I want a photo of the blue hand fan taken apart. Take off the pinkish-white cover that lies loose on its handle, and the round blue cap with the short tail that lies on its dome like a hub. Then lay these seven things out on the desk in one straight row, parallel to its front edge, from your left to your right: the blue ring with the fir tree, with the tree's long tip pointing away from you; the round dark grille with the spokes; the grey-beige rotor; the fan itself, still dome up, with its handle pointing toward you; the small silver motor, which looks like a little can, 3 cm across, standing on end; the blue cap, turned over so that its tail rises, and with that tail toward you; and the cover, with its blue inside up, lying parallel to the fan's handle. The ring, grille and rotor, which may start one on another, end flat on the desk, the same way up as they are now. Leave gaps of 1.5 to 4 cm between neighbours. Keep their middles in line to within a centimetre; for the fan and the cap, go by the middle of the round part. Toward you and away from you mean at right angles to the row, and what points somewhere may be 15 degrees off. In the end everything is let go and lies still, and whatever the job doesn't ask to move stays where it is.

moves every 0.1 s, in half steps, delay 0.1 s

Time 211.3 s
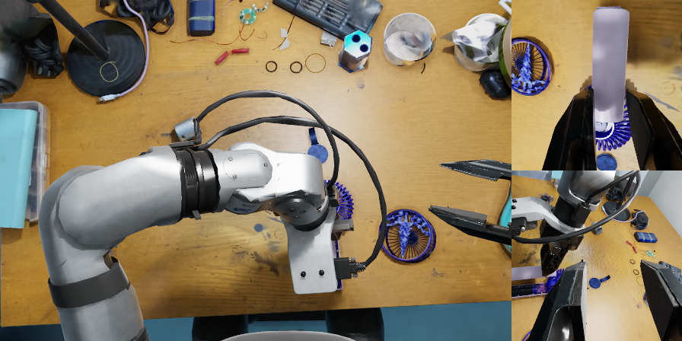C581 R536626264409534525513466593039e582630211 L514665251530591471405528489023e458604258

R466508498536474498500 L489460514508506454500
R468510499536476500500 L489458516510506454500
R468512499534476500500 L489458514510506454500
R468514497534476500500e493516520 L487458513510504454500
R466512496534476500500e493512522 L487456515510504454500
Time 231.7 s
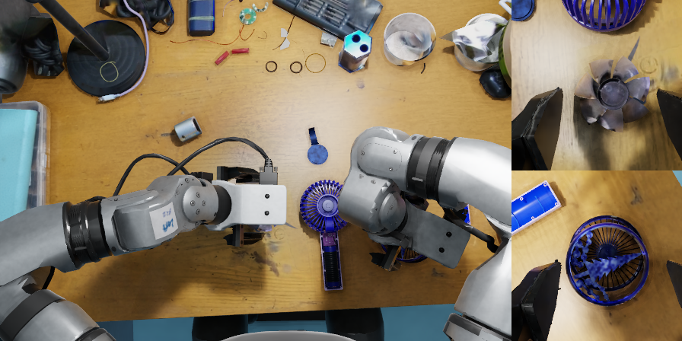C581 R546678251546586477455499411078e554615260 L495675262550587502499502400069e433621246

R502518504 L498464492
R502514504e496502502 L498476494
R500512502e494498504 L500480494
R502510504 L500482496
R502508502 L500484498
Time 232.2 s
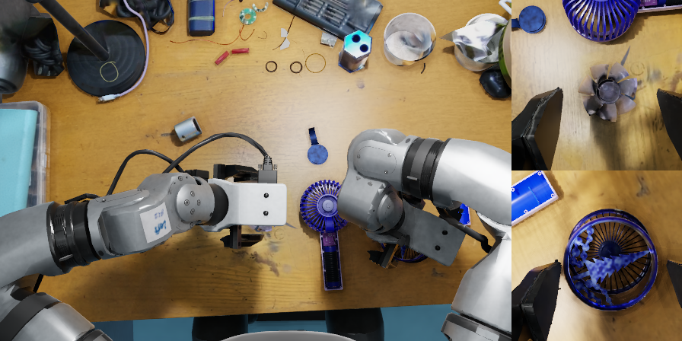C581 R546681251545586477455500411078e553617260 L495669261550587501499502400069e433617246

R502508502 L498486498
R502508500 L498488498
R502508500 L498488498
R500508500 L500488498
R500506500 L498492498
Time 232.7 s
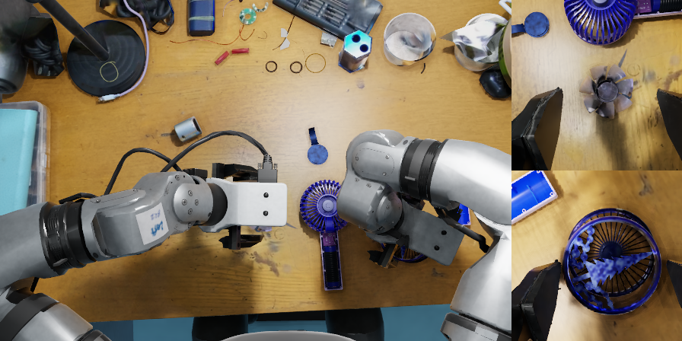C581 R546682251545586477455500411078e553617261 L495666261550587501499502400069e433615245

R500504500e496494502 L498496498
Re496492502
R504502504
R502504500
hold
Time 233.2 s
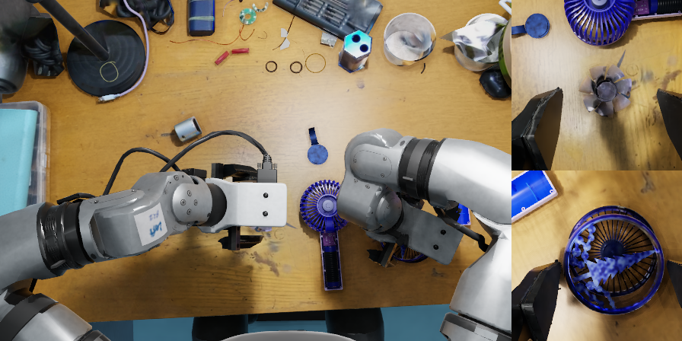C581 R546682252545586477455500411078e553617261 L495666261550587500499501400069e432614245

hold
hold
hold
R500500500502500500494 L500500502500500500494
R500500500502500500494 L500500502500500500494
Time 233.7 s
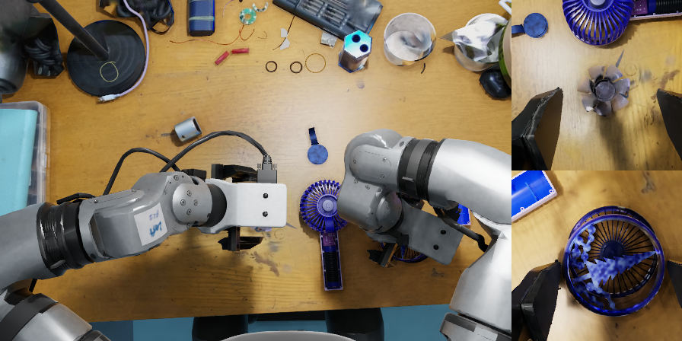C581 R546683252545586478455500411077e553617261 L495666260550587500499500400067e432614245

R502498500500498500488 L500500502500500500488
R502498500500500500488 L500500502502500500488
R502498502500500500488 L500500502500500500488
R500498502500500500494 L500500500500500500491
R500500502500500500494 L500500500500500500495
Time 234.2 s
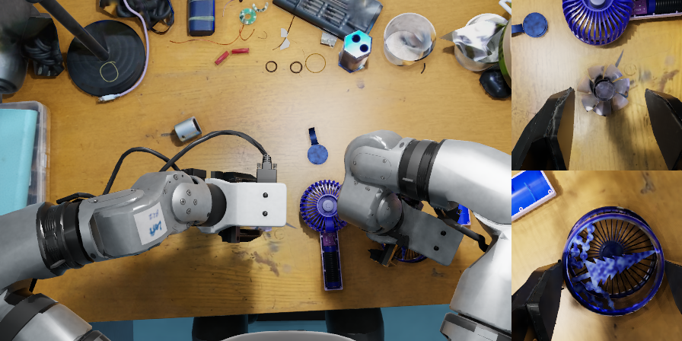C581 R546683251545586478456500410074e553617261 L495666260550587500499500400048e432614245

R500500502502500500494
R500500500500500500504
hold
hold
R500484500 L484498509502496498500
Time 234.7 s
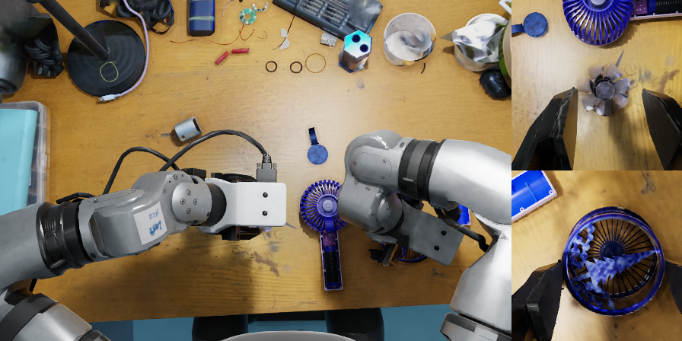C581 R546683251545586478456500410074e553616261 L495665260550587500499500400047e432614244

R500468500 L467496519502490494500
R498464494 L459496524504490492500
R498470490498502500500 L465496520504492492500
R498478492 L471496519504494494500
R498482494 L475498515502494496500
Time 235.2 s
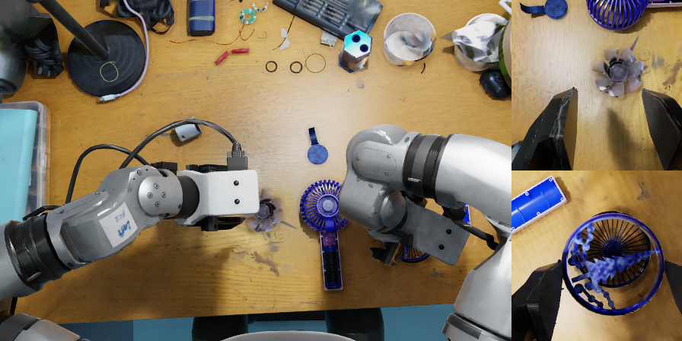C581 R545676252545587479455501411074e553611261 L487664265554584506507503400047e427613238

R500486494 L479500511
R500488494 L482502509500496498500
R500490494498502500500e492478500 L486502507
R500492496e492478500 L486502507500496498500
R502494498 L486502507
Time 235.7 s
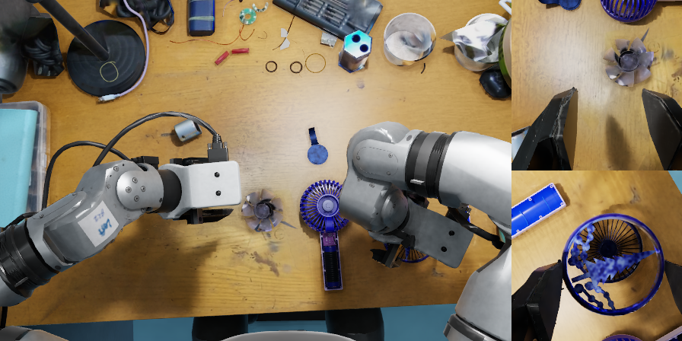C581 R545673252544587479455501411074e552607261 L484663267555583508510503401047e425613234

R502496494 L486502507500496498500
R500494496500502498500 L488502505
R500496496 L492504504
R500498496 L494504502
R500500496 L496504500
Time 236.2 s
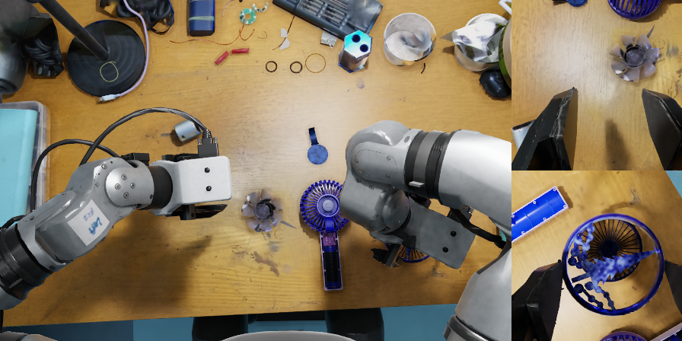C581 R545672252545587478454502411074e551605261 L482663268556582510511504401047e425613233

L498504498
L496504498
L496504498
L498504498
hold
hold
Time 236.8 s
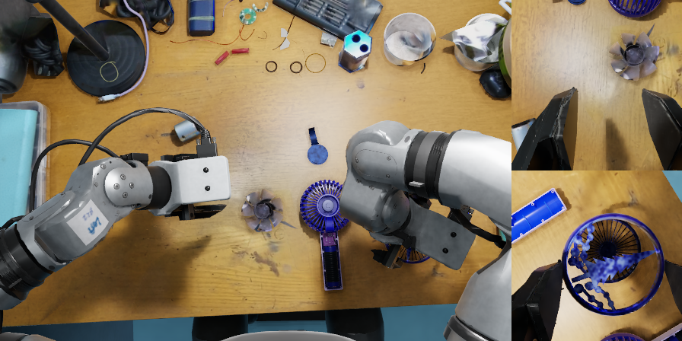C581 R545672251545587478453501412074e551604261 L482663268556582509512503401047e424613232

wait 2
R488498499502508502500 L473496515502492494500
R476496501506518502500 L449492530502486490500
R470496501508524502500 L434488541505484488500
R466500500508530502500 L436484543507484486500
R464502502508532502500 L432484543507484484500
R464502502508532502500 L434484543507484484500
